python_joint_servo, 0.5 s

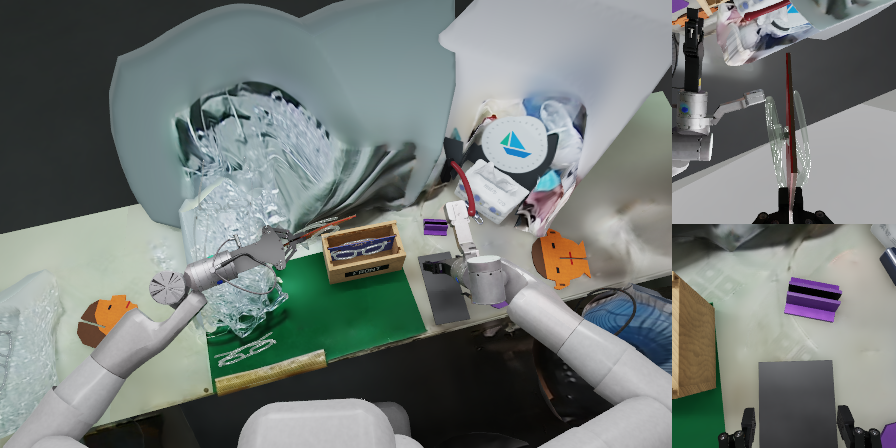R joints 56 67 -74 -107 111 37 -43, 470 -288 84, 50 5 -87, 11 -99 0, 67. L joints -40 56 49 -104 135 7 31, 458 39 296, 35 -94 -4, 88 31 36, 3. Camera 73 -12 1133, 44 -2 -90, -6 -100 -1
right.servo_j([0.980, 1.163, -1.300, -1.861, 1.934, 0.641, -0.744])
right.gripper.move(0.067)
left.servo_j([-0.701, 0.979, 0.859, -1.811, 2.351, 0.123, 0.543])
left.gripper.move(0.003)

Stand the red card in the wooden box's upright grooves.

left.servo_j([-0.859, 0.932, 0.967, -1.812, 2.343, -0.084, 0.544])
left.gripper.move(0.000)
